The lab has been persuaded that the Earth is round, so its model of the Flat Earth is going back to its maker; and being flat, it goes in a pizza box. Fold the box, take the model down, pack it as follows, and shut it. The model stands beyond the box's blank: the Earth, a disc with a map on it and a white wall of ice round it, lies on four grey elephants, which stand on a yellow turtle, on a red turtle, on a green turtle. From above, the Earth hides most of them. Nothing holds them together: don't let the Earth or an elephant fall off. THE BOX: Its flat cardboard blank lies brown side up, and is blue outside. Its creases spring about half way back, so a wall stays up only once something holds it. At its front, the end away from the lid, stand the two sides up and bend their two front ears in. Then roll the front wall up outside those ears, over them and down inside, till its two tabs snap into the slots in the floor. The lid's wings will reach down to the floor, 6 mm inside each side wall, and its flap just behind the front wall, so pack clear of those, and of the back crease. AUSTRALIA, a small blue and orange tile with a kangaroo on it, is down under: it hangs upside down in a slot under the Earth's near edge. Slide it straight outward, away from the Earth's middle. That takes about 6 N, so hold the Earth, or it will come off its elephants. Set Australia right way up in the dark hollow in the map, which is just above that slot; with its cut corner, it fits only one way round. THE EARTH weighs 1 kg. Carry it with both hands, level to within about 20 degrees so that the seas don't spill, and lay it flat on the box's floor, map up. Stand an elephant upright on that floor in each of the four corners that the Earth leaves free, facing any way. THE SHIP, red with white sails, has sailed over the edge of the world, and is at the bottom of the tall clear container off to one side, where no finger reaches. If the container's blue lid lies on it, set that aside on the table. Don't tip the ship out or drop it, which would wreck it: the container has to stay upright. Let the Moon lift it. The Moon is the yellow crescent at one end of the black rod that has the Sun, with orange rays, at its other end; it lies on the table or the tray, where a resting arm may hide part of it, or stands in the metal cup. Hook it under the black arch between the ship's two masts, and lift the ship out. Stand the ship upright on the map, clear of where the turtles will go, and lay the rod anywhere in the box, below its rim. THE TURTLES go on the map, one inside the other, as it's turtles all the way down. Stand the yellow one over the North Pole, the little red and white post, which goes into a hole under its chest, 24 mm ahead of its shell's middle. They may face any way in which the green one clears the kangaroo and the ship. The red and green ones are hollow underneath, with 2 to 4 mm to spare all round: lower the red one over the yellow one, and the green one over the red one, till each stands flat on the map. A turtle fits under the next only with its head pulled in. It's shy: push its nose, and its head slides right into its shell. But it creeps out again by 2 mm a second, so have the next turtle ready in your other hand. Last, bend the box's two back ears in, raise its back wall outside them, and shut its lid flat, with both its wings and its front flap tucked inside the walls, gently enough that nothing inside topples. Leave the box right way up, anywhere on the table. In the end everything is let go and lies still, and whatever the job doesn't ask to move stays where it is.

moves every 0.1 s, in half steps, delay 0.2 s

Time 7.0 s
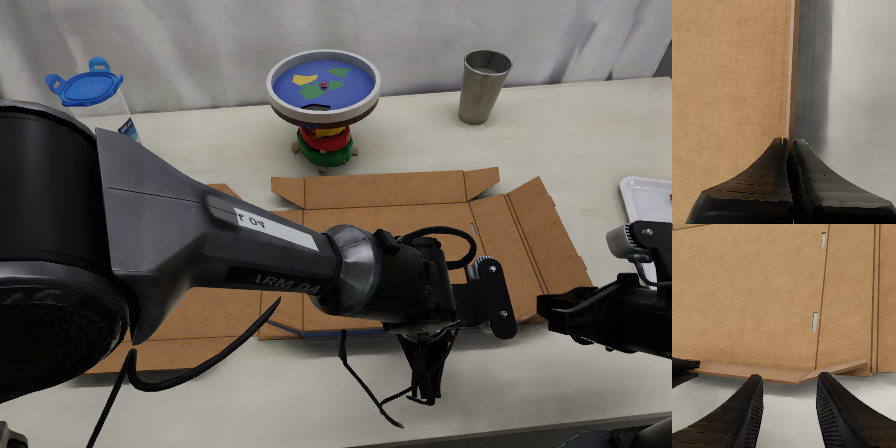C550 R561613308465578552594531516025 L527629309522594528504527404002

R483522490475498492489 L446518473478494504498
R481522488475498492489 L446518473478494504498
R481522488473498492495 L444518473476494504498
R487516491478500494500 L452518478480492504498
